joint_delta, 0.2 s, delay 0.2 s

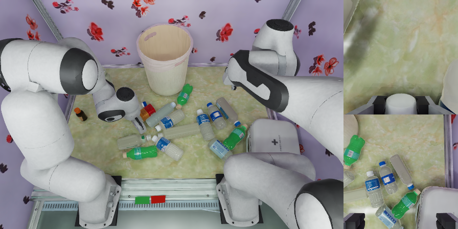R joints -1 -38 -1 -158 -1 121 45, 333 -317 319, 2 0 -100, -3 -100 0, 78. L joints -19 21 8 -155 59 178 -152, 342 182 28, 8 6 -99, 80 59 10, 30. Camera -127 -27 938, 48 1 -87, -1 -100 -2

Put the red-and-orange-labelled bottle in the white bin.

R500500500500500500500501 L569439421469411461587496
